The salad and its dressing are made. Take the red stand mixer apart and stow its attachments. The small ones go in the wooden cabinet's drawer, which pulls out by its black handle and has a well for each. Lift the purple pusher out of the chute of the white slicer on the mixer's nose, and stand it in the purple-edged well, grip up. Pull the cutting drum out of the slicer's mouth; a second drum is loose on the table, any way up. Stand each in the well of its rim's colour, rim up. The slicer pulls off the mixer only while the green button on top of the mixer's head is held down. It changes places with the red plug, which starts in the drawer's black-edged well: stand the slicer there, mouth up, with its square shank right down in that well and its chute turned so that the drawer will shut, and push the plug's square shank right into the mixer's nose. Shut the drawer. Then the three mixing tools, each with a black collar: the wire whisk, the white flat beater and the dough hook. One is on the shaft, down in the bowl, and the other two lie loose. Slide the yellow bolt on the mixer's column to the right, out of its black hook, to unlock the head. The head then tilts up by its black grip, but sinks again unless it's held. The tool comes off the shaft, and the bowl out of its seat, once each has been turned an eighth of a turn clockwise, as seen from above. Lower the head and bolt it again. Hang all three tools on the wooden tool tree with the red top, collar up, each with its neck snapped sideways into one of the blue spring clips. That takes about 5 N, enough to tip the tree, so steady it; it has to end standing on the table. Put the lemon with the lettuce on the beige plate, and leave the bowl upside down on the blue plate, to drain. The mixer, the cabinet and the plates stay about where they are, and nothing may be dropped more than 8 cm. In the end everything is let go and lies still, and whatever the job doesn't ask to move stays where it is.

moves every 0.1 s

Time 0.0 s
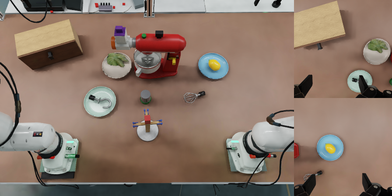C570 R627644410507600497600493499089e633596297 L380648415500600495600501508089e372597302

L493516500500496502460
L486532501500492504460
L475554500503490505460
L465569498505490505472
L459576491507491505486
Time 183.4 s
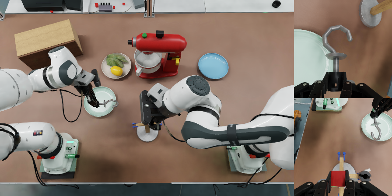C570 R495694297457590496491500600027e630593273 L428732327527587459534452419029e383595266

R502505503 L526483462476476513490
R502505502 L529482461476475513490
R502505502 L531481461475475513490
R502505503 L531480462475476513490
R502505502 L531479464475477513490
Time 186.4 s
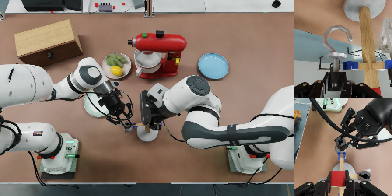C570 R495694297457590496491500600027e630593273 L474709293552543426582497557029e386594277

R502505502
R502505502
R502505502 L498501499
R502505502 L498501499
R502505502 L498501499
R502505502 L497501500
R502505502 L497501500
R502505502 L497501500
R502505502 L498500500
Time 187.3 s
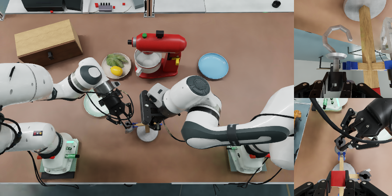C570 R495694297457590496491500600027e630593273 L474709293552543426583497556029e386594278

R502505502
R502505502
R502505502
R502505502 L504500501
R502505502 L508499501
R502505502 L513499501
R502505502 L516500500
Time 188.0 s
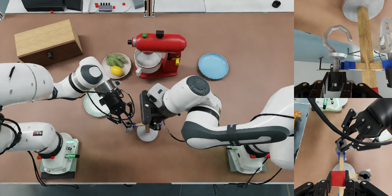C570 R495694297457590496491500600027e630593273 L476709294552544427583497556029e386594278

R502505502 L518500499
R502505502 L520500499
R502505502 L516500498
R502505502 L516500498
R502505502 L516500500
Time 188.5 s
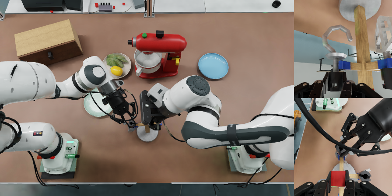C570 R495694297457590496491500600027e630593273 L479709294551545427583498556029e386595280

R502505502 L519499500
R502505502 L521498500
R502505502 L522498500
R502505503 L522497500
R502505503 L518498499
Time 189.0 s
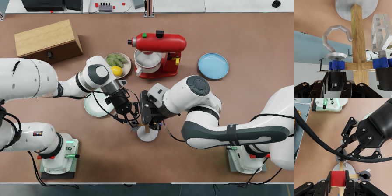C570 R495694297457590496491500600027e630593273 L482710294550546426583498555029e386595283

R502505502 L515499499498498498490
R502505502 L515498499498498498490
R502505502 L515498500498498498490
R502505502 L515498500498498498490
R502505502 L515498500499498498490
R502505502 L515498500499498498490
R502505502 L515498500499498498490
R502505502 L515498500499498498490
R502505502 L507499500500499499490
R502505502 L499500500500500500490
R502505502 L500500500500500500519
R502505502 L500500500500500500519
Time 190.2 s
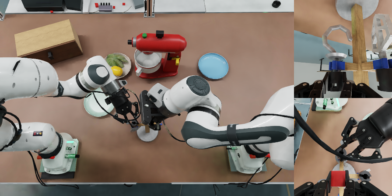C570 R495694297457590496491500600027e630593273 L482710294550546426583498555032e386595284

R502505502 L500500500500500500519
R502505502 L500500500500500500512
R502505502
R502505502
R502505502
R502505502
R502505502
R502505502 L499500498
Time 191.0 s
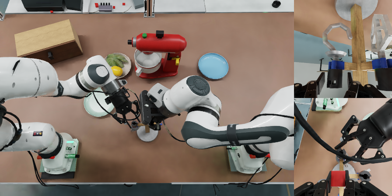C570 R495694297457590496491500600027e630593273 L482709295550546426583498555048e386595284

R502505502 L499501498
R502505502
R502505502
R502505502500500499533
R502505502500500499533
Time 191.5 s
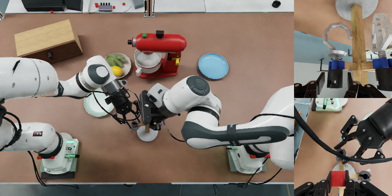C570 R495694297457590496491500600032e630593273 L482709294550546426583498555048e386595284

R502505502500500499533
R501503502500501499523
R500498502500501500509
R500495502
R501493502
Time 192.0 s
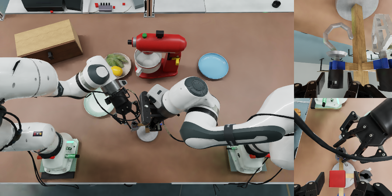C570 R496697297458591496491500600060e629594273 L482710294550546426583498555048e386595284

R501494502
R501494501
R501494501
R501495501
R502496500
R503497499 L493492511
R503498499 L485486523
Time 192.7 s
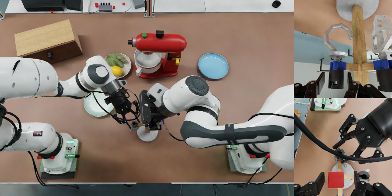C570 R495695298457590496491500600060e629594273 L481710295550546426583499555048e386595284

R503500499 L479479531502501499500
R503501499 L477474537504502499500
R509487500 L480475532510507499500
R515472501 L484478526515511498500
R521462503 L490483516522516497500
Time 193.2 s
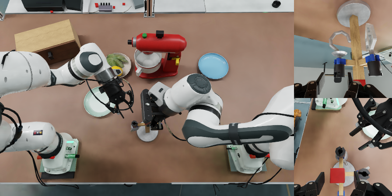C570 R497693297458591496491501600060e631593272 L474705306547550427586496551048e385594283

R523457504501500499500 L494487509526520497500
R527473511500498497500 L496491504529524496500
R529492519500497495500 L497493500531526496500
R535519532500496493500 L499494500532527496500
R541539543501495492500 L499496501532527496500
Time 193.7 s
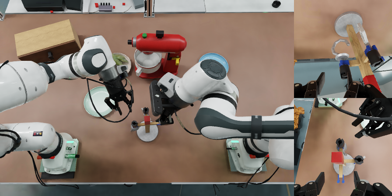C570 R508684302463592493490504599060e642594269 L472702308528572437596478518048e386595269

R548553548501494493500 L499496502532528496509
R552557549501494493500 L500496501531529496509
R554557548501494494500 L501495501530530495508
R554555547502494496500 L501494500529530495500
R555553547502494496500 L502493499528531494500
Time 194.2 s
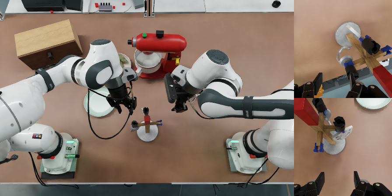C570 R529703319471595490486506599060e643594271 L472701307514589458593473474056e384598254

R556552547502494497500 L502492498527531494500e486515454
R558549547503494497500 L503490497526532493500e483516455
R559548548503493497500 L503489496526532492500
R562547549504493496500 L503486495525532491500
R564546549504493495500 L502483494524532490500
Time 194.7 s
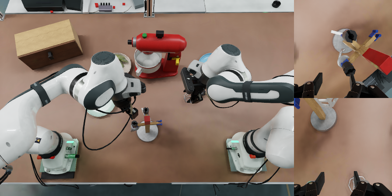C570 R551718334475596488482507598060e644594273 L475696304512597480571478433056e378602241

R567544549504493495500 L504477493523531489500
R569542549505492495500 L506473492522531488500
R569538546505491495500 L510466491522531486500
R568536543506491495500 L513461490521531485500
R559533536506490495500 L516458490518528484500
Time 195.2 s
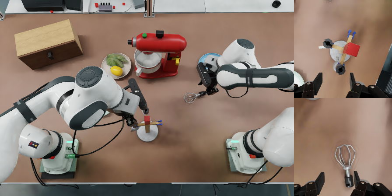C570 R574728348478597489477506597060e643594277 L480686300522597496539488409056e368607231

R552532531507490495500 L518458489515525484500
R535536521507491496500 L517466491512521485500
R523542515506491496500 L517473492509518485500
R512544508505493496500 L517492495506512488500
R504544505503495497500 L516509497504508491500
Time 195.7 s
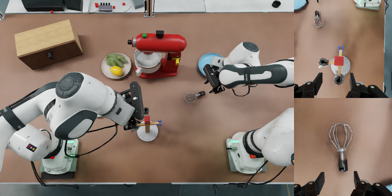C570 R587739354480598493470501595060e638594282 L487674296539592504511499401056e359610229

R500534504502496497500 L515521499502505494500e502495506
R500524505502496497500 L515527499501503496500e508492509
R501515507502497498500 L513522498499502498500
R500509509502497499500 L512515497498502498500
R500507510502498499500 L510508497497502498500
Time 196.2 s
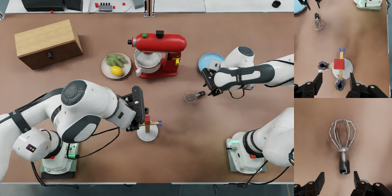C570 R587744353482598492469502595060e632594287 L489680297541591506509502400056e360609230

R500507509503498499500 L509504497498502498500
R500507508502498499500 L509503496498502498500
R500506505 L509503496498502498500
R500505503 L508503497498501498500
R500502502 L505503498
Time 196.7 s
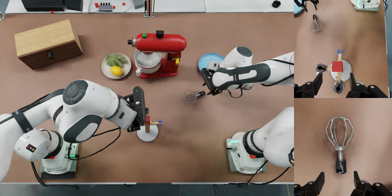C570 R587746355483598494467500594060e630595289 L491681296543590504508501400056e360608231

L503501499
hold
R500498499
R500498499
R500498499
R500498499
R500498499
R500498499
R500498499
R500498499
R500498499
R500498499
R500498499
R500498499
R500498499
R500498499
R500498499
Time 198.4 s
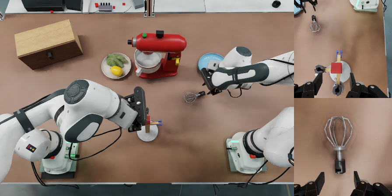C570 R587746356483598494467500594060e630595289 L492681296543590503508500400056e361608232

R500499498
R501499498
R501500498
R502500497
R502501497
R500513496 L504510501
R497524496500499499500 L509519502
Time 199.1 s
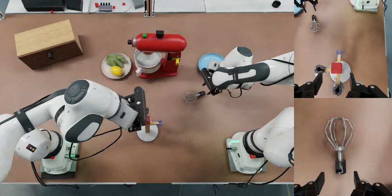C570 R587747355481598493467500595060e629595289 L492681296543590504508500400056e361608232

R497525498 L509519502
R497532501501498496500 L510523503
R496535503502499495500 L510524503
R497535504502499494500 L509523503
R497533506501499494500 L509522503
